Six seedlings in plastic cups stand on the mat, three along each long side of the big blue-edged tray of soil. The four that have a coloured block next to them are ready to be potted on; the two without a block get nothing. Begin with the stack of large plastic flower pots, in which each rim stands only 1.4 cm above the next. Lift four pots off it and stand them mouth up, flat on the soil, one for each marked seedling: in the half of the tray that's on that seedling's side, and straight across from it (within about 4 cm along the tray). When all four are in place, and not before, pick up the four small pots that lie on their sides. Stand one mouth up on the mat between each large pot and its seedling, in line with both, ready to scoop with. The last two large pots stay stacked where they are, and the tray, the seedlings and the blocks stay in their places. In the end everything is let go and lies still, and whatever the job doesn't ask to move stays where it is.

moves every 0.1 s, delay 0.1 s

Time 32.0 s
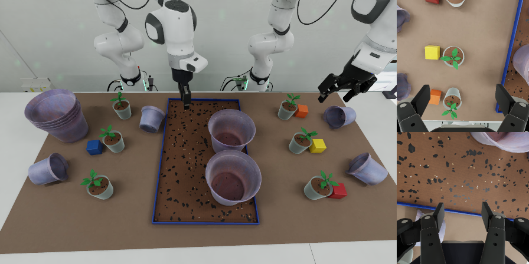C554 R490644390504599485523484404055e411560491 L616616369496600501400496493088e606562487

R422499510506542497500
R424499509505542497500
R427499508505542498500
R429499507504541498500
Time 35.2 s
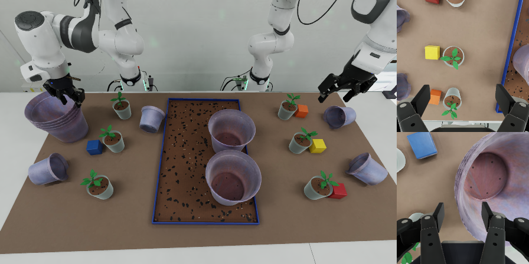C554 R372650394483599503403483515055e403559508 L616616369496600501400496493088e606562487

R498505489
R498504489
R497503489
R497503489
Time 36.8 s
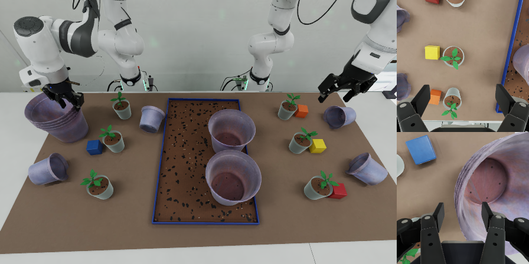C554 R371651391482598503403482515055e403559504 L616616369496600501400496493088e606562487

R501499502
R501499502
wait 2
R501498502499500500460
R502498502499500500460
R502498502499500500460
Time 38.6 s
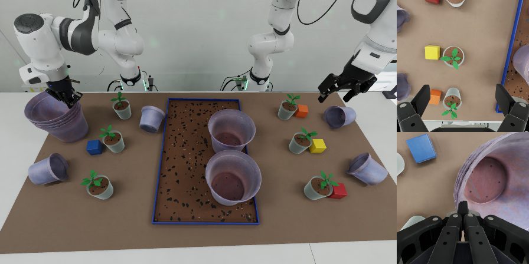C554 R372650392482598503403482515002e403559506 L616616369496600501400496493088e606562487

R500463498
R501456497
R501446495
R501440494
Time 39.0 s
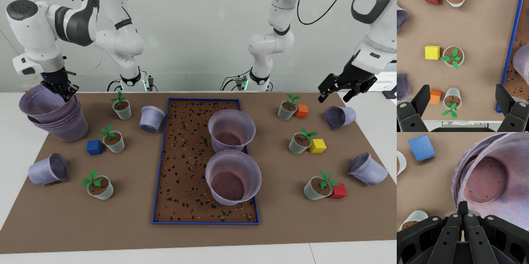C554 R371640394481598503403481516002e404560509 L616616369496600501400496493088e606562487

R502436493
R502436492500497498498
R503443491500496498498
R503451490500496498498
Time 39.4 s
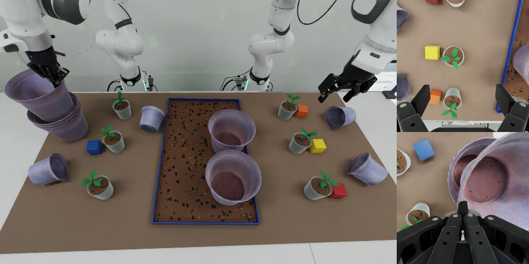C554 R371622394480598503404480518002e404560510 L616616369496600501400496493088e606562487

R503466490501496497498
R503478489501497497498
R503489488501497497498
R503496488501496497498
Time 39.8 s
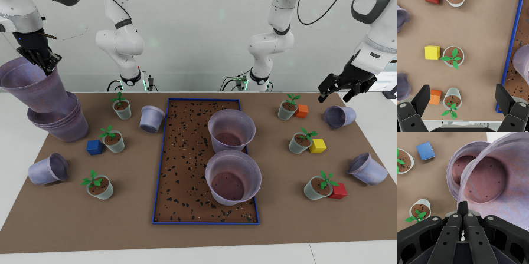C554 R371611395480598502404480518002e404560510 L616616369496600501400496493088e606562487

R503500487502496497498
R503501488502496497498
R503501487502496497498
R503501487502496497498
R503501488501497497498
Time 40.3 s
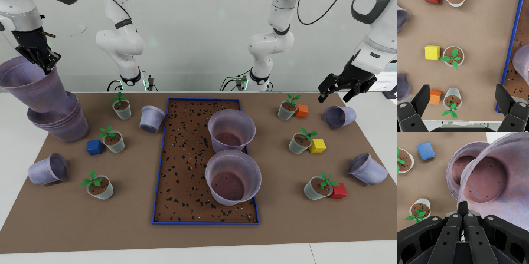C554 R371610395480598502404480517002e404560510 L616616369496600501400496493088e606562487

R502501490501499497498
R501500493
R500499497
hold
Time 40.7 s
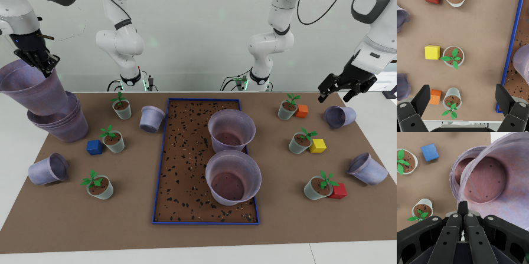C554 R372611392482598503403482515002e404559507 L616616369496600501400496493088e606562487

R500499502
R500499503
R500500503
R500500503
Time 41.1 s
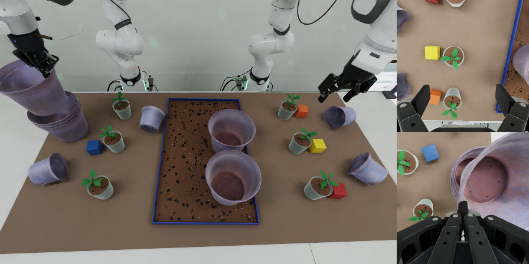C554 R372610391483598503403483515002e403559506 L616616369496600501400496493088e606562487

R501500503
R501500503
R501500503
R500500503
R510499507500497500498
R519497510500495500498
R533495515500490499498
R543495518500487499498
R553494523501483499498
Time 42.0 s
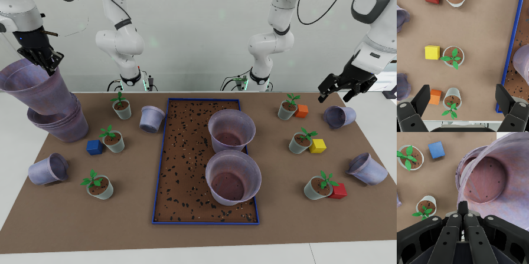C554 R378609393484599503402484509002e403559508 L616616369496600501400496493088e606562487

R559494526501480499498
R567494529501475499498
R571494530501471498498
R577495532501467498498
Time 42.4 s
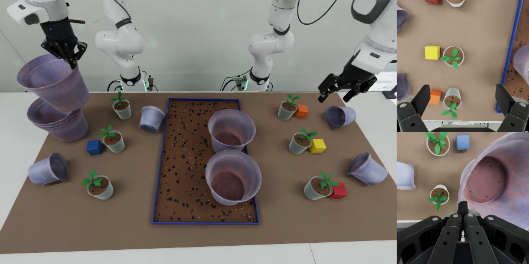C554 R397605399487599501402487487002e404561515 L616616369496600501400496493088e606562487

R579496533501464498498
R581498533500462498498
R581500533500460498498
R579502532499459498498
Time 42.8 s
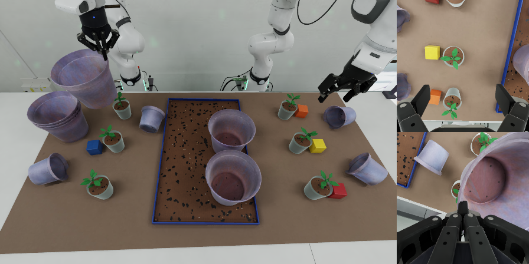C554 R423602409491600498413491451002e403562522 L616616369496600501400496493088e606562487

R578503531499459498498
R577505529498459498498
R577506526497459498498
R578509524497459499498
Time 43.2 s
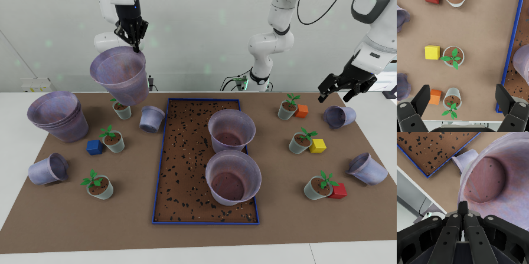C554 R448602419496600495442493419002e399563525 L616616369496600501400496493088e606562487

R579512523496459499498
R581519522496459499498
R583525521496459500498
R584535519496459500498
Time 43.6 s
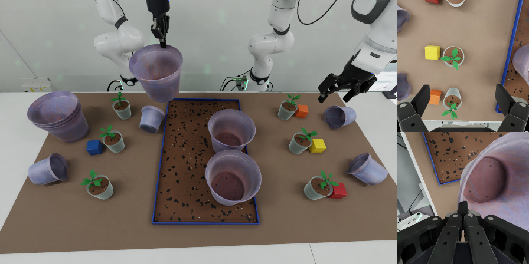C554 R472603429501599490482490402002e397563525 L616616369496600501400496493088e606562487

R584542518497460501498
R579552516497462501498
R575559515497464501498
R568563512496467501498
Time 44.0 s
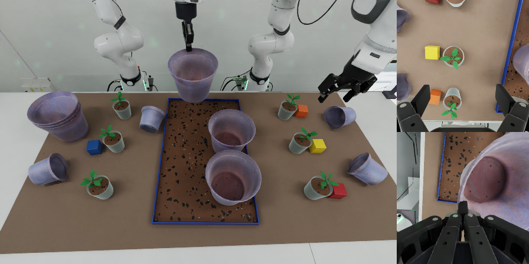C554 R496614437506599486522485404002e398562520 L616616369496600501400496493088e606562487

R562563511496470501498
R552561508496475502498
R545558505495478502498
R535552501496484502498
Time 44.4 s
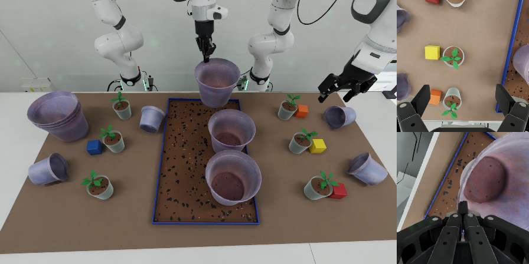C554 R514631443510599486549483415002e403560513 L616616369496600501400496493088e606562487

R527548499496489502498
R519540496497494502498
R514535495497497501498
R510530494498498501498
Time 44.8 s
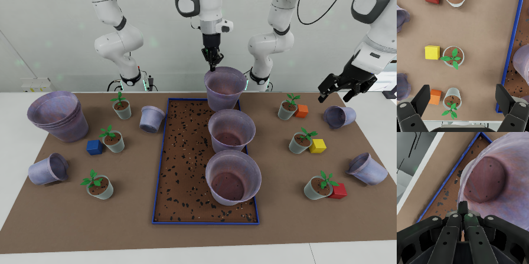C554 R521643445510598486559482421002e408560508 L616616369496600501400496493088e606562487

R508526494
R506523494
R506521494
R506520494497501500498
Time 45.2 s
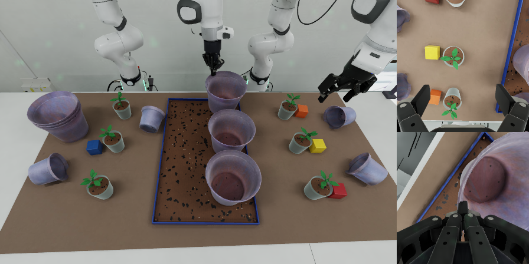C554 R522649445510599486560483422002e409560505 L616616369496600501400496493088e606562487

R505519495497501500498
R505517495497501500498
R505516495
R505515494
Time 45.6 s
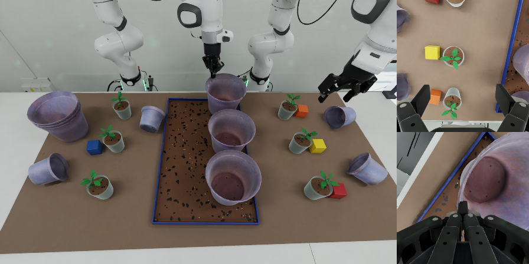C554 R522653445510598486561483422002e410560504 L616616369496600501400496493088e606562487

R505514494
R505514494
R505514495
R505513495
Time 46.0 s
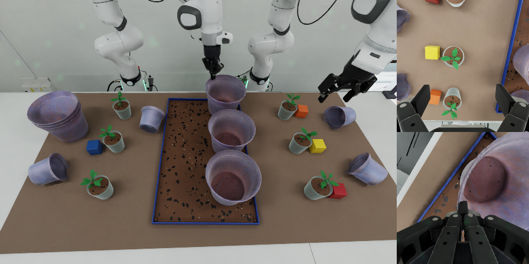C554 R522654445510598486561482422002e410560504 L616616369496600501400496493088e606562487

R505512495
R505511495
R505509495
R505509495
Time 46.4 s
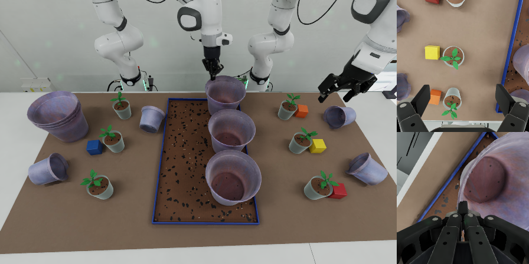C554 R522656445510598486561483422002e411560504 L616616369496600501400496493088e606562487

R506508494
R505508494
R505508496
R503506497
